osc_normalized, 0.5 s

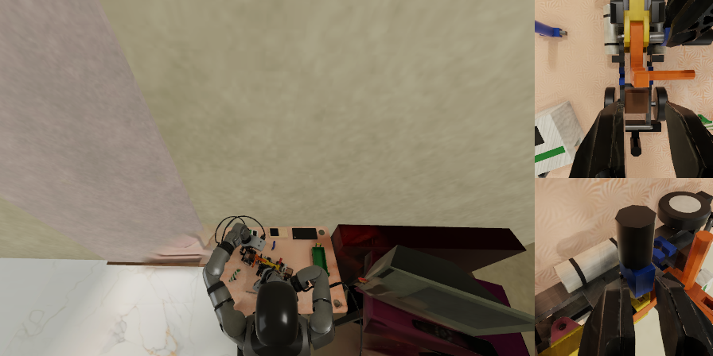R 270 61 64, 54 36 -76, 32 75 58, 16. L 324 102 143, -14 -32 -94, -92 39 0, 23. Camera -55 50 1145, 64 0 -77, 2 -100 2

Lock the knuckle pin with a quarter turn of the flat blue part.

[0.000, -0.005, -0.008, 0.302, -0.126, 0.000, 1.00, 0.000, 0.000, 0.000, 0.000, 0.000, 0.000, 0.39]
